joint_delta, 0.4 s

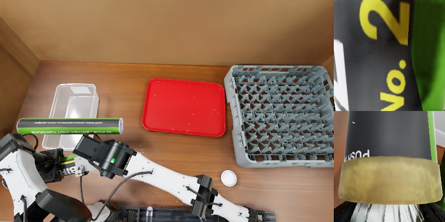R joints 70 140 150 -75 4 -42, 200 269 190, 19 37 -91, 91 28 31, 60. L joints 54 90 69 -72 2 -48, 161 449 134, -1 -6 -100, 98 19 -2, 68. Camera 75 54 891, 41 0 -91, 3 -100 1

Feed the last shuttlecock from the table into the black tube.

R497456452520493495523 L500500500500501500459
